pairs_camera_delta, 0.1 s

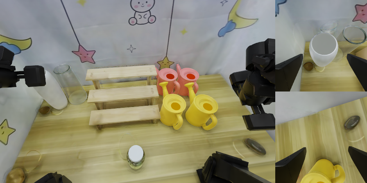R 372 51 436, 45 43 79, -4 89 -46, 79. L -382 -45 442, -6 -8 100, 100 -7 6, 86. Camera 532, -1 -64 -77

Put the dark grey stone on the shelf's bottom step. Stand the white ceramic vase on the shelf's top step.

R: position x=+32 y=+38 z=+2 rotation rx=-1.9 ry=+6.7 rz=+17.1 grip=-5 | L: position x=+0 y=+0 z=+0
